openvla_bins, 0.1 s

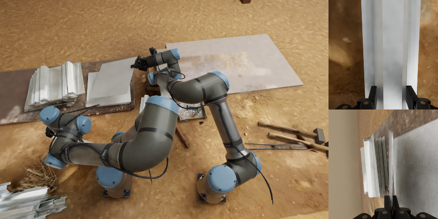R -212 -289 1244, -95 20 25, 32 51 80, 4. L -464 193 1006, 0 55 84, 28 -80 52, 42. Camera 1074, 0 -54 -84

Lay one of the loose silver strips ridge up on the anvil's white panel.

128 129 129 128 128 128 1 128 123 126 128 128 128 5
